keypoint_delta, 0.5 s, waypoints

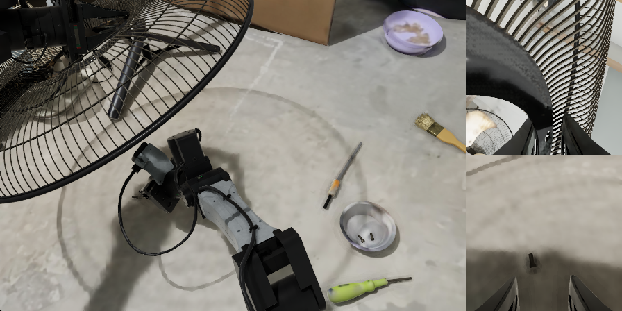R -185 821 494, -71 63 33, 43 2 90, 37. L -178 442 568, 87 23 43, 0 -88 48, 20. Camera 879, 0 82 57, 100 0 0

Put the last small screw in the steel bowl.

R469549502499501494502502502 L500500500500518491500483510
